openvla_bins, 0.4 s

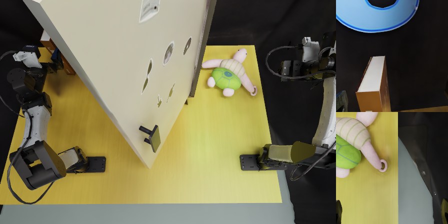R 456 -146 816, -2 -12 99, 100 -1 2, 98. L -467 -239 850, 6 -94 33, 100 6 -1, 96. Camera 1014, -1 -37 -93

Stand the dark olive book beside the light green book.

128 128 128 128 128 128 255 112 125 150 123 129 128 250
